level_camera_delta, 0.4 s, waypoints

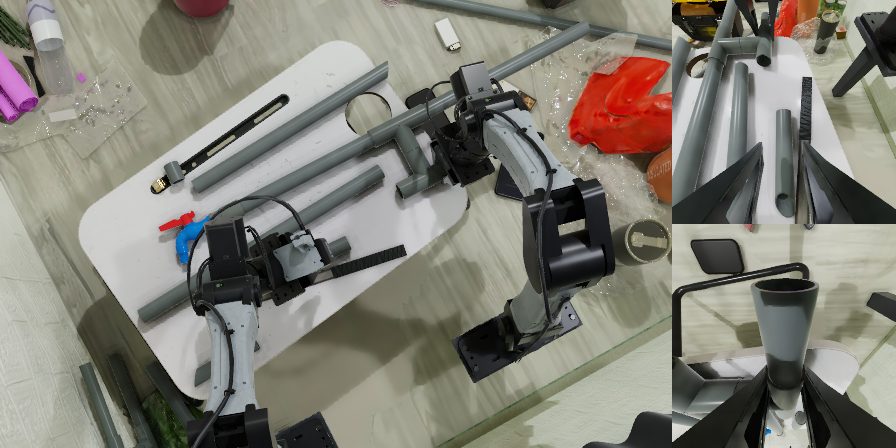R 192 1267 271, -23 96 -13, 46 -1 -89, 33. L -34 1214 116, 64 69 33, 44 2 -90, 42. Camera 1285, 0 99 14, 100 0 0

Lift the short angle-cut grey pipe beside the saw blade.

R500500500500500500467 L503556499497500499501
